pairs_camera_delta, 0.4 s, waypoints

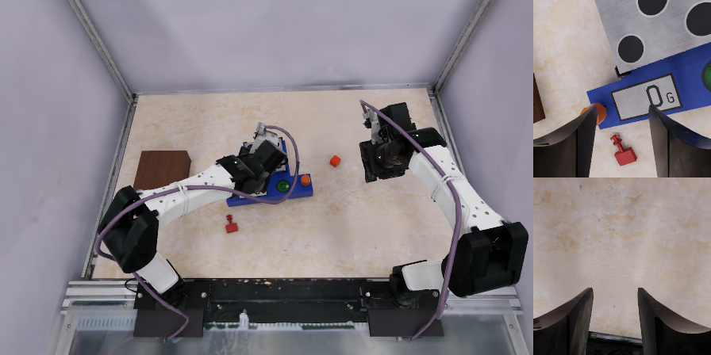R 294 -6 905, -3 11 99, 98 -19 5, 40. L -49 -5 962, -3 -24 97, 95 31 11, 49. Camera 967, -4 -49 -87

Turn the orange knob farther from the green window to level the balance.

R: position x=+0 y=+0 z=+0 rotation rx=+0.1 ry=+0.0 rz=+0.0 grip=-1 | L: position x=-13 y=+6 z=-5 rotation rx=-11.5 ry=+0.6 rz=-29.9 grip=-1
